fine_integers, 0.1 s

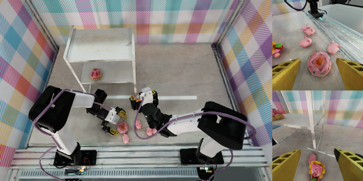R 286 -21 129, 92 29 -24, 30 -95 1, 82. L 157 88 34, -37 -80 -48, -90 43 -3, 84. Camera -107 1 854, 50 1 -87, -1 -100 -1
28558,-2076,12896,-23159,-3720,-18074,8197,15683,8834,3432,11330,-18276,7035,8440

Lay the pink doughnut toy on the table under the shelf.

28563,-2095,12905,-23159,-3720,-18074,8160,15533,7996,1826,11519,-18021,7044,8538
